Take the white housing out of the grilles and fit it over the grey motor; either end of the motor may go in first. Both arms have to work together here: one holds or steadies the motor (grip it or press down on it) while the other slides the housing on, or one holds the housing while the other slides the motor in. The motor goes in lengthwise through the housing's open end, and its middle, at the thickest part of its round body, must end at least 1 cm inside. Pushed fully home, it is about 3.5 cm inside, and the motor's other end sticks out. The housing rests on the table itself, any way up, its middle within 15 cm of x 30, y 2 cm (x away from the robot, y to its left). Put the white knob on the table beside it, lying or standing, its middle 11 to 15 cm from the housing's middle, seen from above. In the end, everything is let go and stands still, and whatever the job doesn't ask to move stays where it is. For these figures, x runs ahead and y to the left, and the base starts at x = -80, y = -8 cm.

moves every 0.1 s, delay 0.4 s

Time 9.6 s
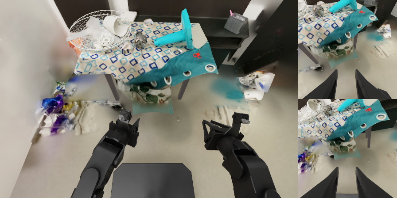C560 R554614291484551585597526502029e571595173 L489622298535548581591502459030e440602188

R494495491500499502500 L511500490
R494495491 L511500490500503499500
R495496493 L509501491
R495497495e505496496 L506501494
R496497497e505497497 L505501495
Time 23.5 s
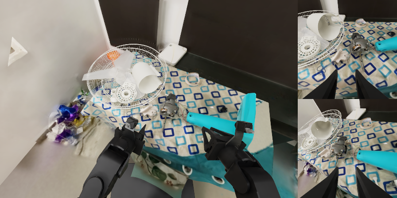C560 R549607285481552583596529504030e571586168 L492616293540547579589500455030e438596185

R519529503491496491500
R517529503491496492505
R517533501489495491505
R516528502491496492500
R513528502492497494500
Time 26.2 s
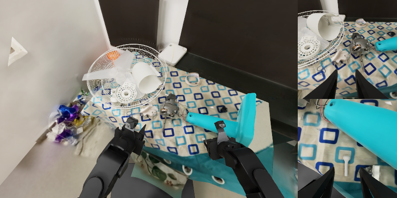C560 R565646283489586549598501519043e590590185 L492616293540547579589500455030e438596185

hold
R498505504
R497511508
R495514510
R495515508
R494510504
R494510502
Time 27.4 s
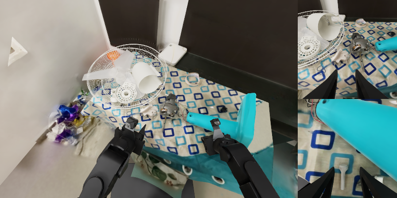C560 R566653288491587549598499520043e590593191 L492616293540547579589500455030e438596185

R495507499
R495507500
R495506500
R495503499
R494501500
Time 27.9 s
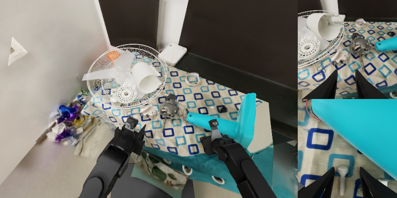C560 R566656288491587549598499520043e590593192 L492616293540547579589500455030e438596185

R494500500
R494500500
R495500500
R496500500
hold
hold
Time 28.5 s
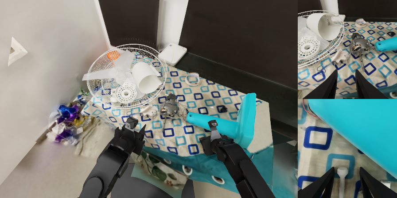C560 R566658288491587549598499520043e589594193 L492616293540547579589500455030e438596185

hold
hold
R500500500500500499464
R500500500500500499464
R499499500500500500479
R500499500500500500491
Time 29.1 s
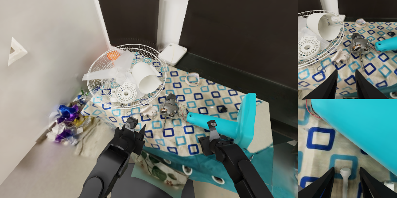C560 R564658288490587549598500520043e589594192 L492616293540547579589500455030e438596185

R500499500500500500491
R500499500500500500491
R500481502500504500490
R501463504500507500490
R499452511503508501490
R503452514504509501490
R505462521503511500490
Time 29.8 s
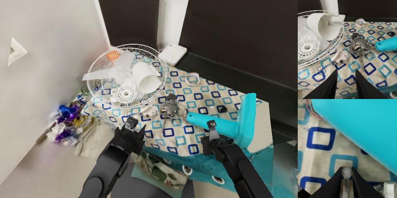C560 R565658288491588547598499519017e588594192 L492616293540547579589500455030e438596185

R507467530503513500490
R507475541504514500490
R510482541504513499490
R508491530502510500490
R510500528500511500490
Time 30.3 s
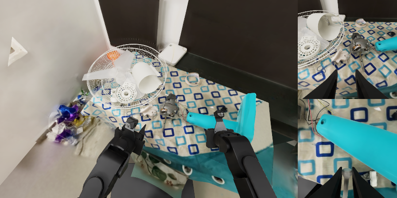C560 R565643291498589546600499505017e583596192 L492616293540547579589500455030e438596185

R512504529499513500490
R510503535499513501490
R510502536499512500490
R512504535499512500490
R510506531499512500490
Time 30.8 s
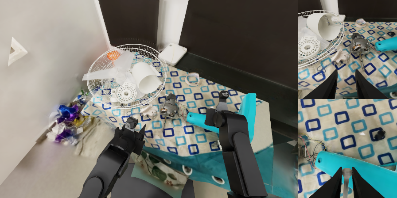C560 R569635311510586550598499481017e574603210 L492616293540547579589500455030e438596185

R510510530499512500490
R509515531498512501490
R507513520498508500490
R505517516498506500490e502496522
R508526513498508500490e502496520
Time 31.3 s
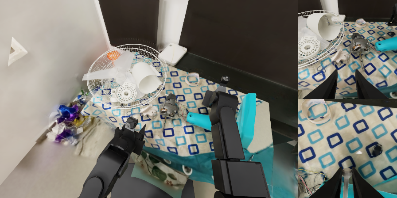C560 R573635329520586547592500461017e567605229 L492616293540547579589500455030e438596185

R504534511497504500490
R504528507498503500490
R504524499497503501490
R502522497497502501490
R501516500
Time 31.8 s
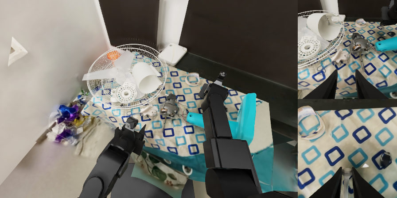C560 R576642340527585544586500448017e564604241 L492616293540547579589500455030e438596185

R501514500e506498504
R502512499499502501490e508498504
R504509499
R509508499
R509508500
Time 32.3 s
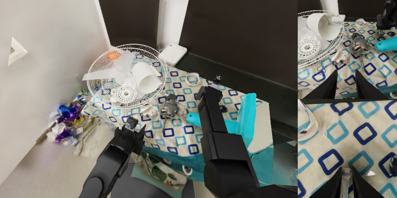C560 R576651341528586542584500446017e563603245 L492616293540547579589500455030e438596185

R507509499
R507507499
R507504499
R507501499
R507500500
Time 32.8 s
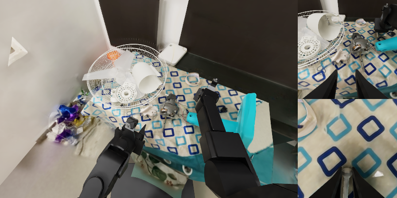C560 R575656342528586542584500445017e564603246 L492616293540547579589500455030e438596185

R507500500
R507499499
R505500499
R502500499
hold
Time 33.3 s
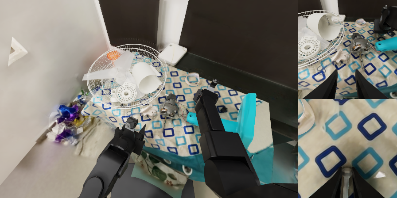C560 R575657341528587542584500445017e564603247 L492616293540547579589500455030e438596185

hold
R500500500500500500518
R500500499500500500518
R500500499500500500514
hold
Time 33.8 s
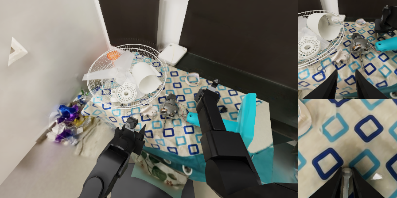C560 R577657341528587541584499445017e565603247 L492616293540547579589500455030e438596185

hold
hold
hold
R500486499500500502500
R499471499500499504500
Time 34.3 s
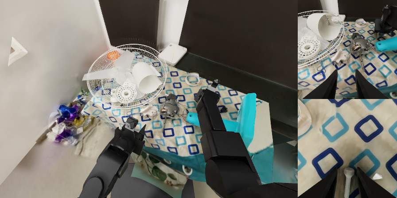C560 R577657341528587541584499445034e565603247 L492616293540547579589500455030e438596185

R499457505504498506500
R496458504504497508500
R491462502503496511500
R489462502504496512500
R490461503504496514500
R488461504504495516500e511497503
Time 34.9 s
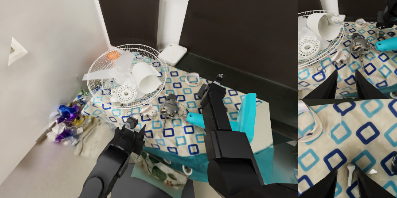C560 R575646342519589541584506446034e566603246 L492616293540547579589500455030e438596185

R488461507504495516500e511496507
R488460510504495515500
R482462514505496516500
R479466515506496516500
R473476513504495517500e501496512
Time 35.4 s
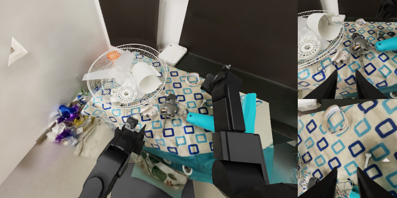C560 R567631342489590543583532454034e569602246 L492616293540547579589500455030e438596185

R466482513503495518500e500496512
R466489513503494515500
R466494514502495516500
R462499513501495518500
R458500514501494519500e495496512
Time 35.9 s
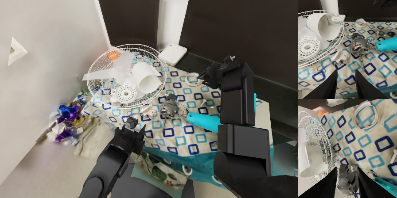C560 R557617347458578546572559464034e570601250 L492616293540547579589500455030e438596185

R460500513500494519500e500495513
R465503511500493515500
R466503513500495516500
R464505513500495516500
R472505508499496510500e500495511
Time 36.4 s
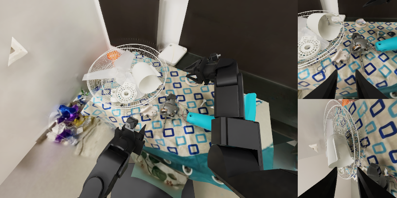C560 R538613353431557544551582474034e567600255 L492616293540547579589500455030e438596185

R478508506498497509500e505495510
R481510505500495507500
R482511507499497508500
R486506505498498505500
R487506504498499504500e502496508
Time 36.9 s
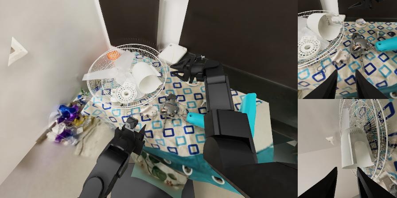C560 R524613358416537539531593480034e564598261 L492616293540547579589500455030e438596185

R486505504500498504500e503495509
R486509502500496502500
R493509503
R493507503499499502500
R492504503500499503500
